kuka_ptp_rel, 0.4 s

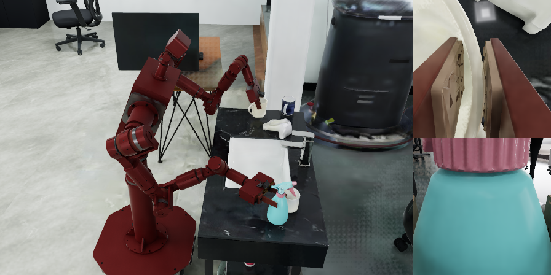R joints 139 -97 -96 -91 -67 48 51, 682 -401 125, 82 -57 0, -57 -82 0, 57. L joints 10 93 -71 -94 -14 128 -19, 613 355 108, 37 -4 -93, -12 -99 -1, 8. Base. Camera 516 -1556 1193, -8 82 -56, 99 10 0

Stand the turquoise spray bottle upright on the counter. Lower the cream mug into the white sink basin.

R: PTP_REL {A1 0.00, A2 0.99, A3 -1.01, A4 -0.68, A5 1.20, A6 1.33, A7 -0.20}
R: GRIP(16.1)
L: PTP_REL {A1 -1.84, A2 0.97, A3 -0.01, A4 -0.64, A5 -0.22, A6 2.41, A7 -0.90}
L: GRIP(0.0)
